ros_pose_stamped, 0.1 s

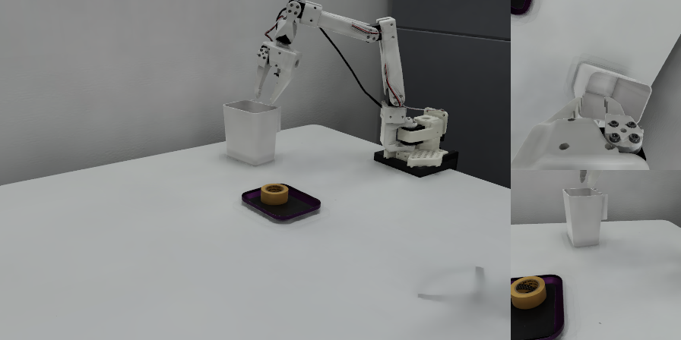R 202 -159 130, 21 -17 -96, 45 -86 25, 23. Camera 738 603 340, -52 -77 -35, -83 56 0
pose: {position: {x: 0.2023, y: -0.1593, z: 0.1303}, orientation: {x: 0.961, y: 0.242, z: 0.081, w: 0.110}}
gripper: {position: 0.0235}

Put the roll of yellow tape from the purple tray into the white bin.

pose: {position: {x: 0.2012, y: -0.1589, z: 0.1303}, orientation: {x: 0.890, y: 0.437, z: 0.053, w: 0.120}}
gripper: {position: 0.0243}
